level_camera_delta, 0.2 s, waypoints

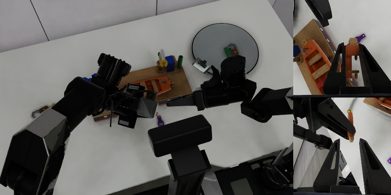R 69 756 365, -96 26 -6, 19 82 54, 28. L 12 775 348, 70 71 8, -26 36 -90, 23. Camera 902, 0 89 45, 100 0 0

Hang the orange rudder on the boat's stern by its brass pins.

R497504490497496500501 L498493500501504498477
